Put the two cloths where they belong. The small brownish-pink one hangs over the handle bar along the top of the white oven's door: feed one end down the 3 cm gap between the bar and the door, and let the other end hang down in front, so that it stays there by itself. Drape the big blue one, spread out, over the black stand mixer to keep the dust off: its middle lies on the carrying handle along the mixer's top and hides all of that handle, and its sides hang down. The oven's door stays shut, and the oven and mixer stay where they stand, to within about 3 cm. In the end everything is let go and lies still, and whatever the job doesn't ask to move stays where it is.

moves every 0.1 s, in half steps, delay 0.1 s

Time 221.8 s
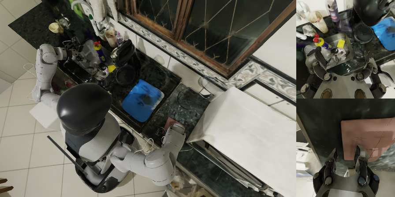C570 R547787271501600500545499589054e515662231 L388725415569559543552501415121e312738339

R497508500
R497506500
R497504497
R496504499
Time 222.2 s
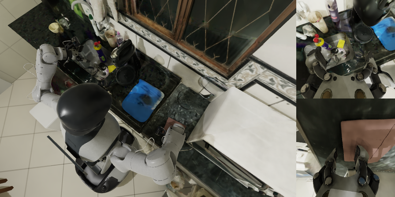C570 R547787271501600500545499589054e516662232 L388725415569559543552501415121e312738339

R496504499
R496504499
R497504497
R499502499
hold
R499504499500498500460
R499504499500498500460
R496504496499500501460
R494504494500500503468
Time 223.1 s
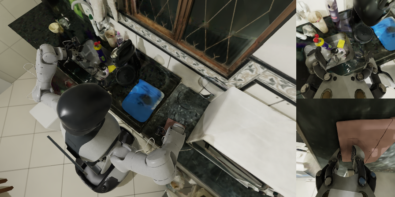C570 R547787272502600501544499590029e516662232 L388725415569559543552501415121e312738339

R496502496500500503472
R496502496499500501475
R497502497500500500478
R499502499500500500482
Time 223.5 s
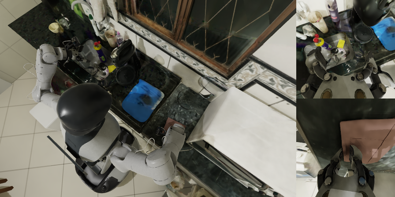C570 R547787271501600501544499590014e516663231 L388725415569559543552501415121e312738339

R497502500500500500487
R499502499500500500491
R499502499500500500491
R499502499500500500491
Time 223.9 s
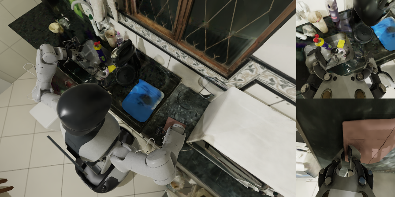C570 R547788271501600501544499590009e515662231 L388725415569559543552501415121e312738339

hold
R499490501
R500478503
R504448507503500500491
R510424513506500497491
R517406523510502493491e436458484
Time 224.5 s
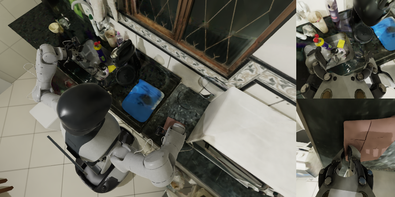C570 R546780272499600502544499590009e511659229 L388725415569559543552501415121e312738339

R518396530513504490491e428456490
R521388535518506484491
R518386544524506482491
R514380545530506482491
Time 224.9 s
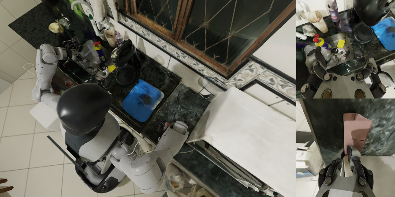C570 R548760279507599514547484587009e498652224 L388725415569559543552501415121e312738339

R511376545534506480491e411478459
R510366541538508476491e404484452
R513362533540508472491
R513358527542506472491
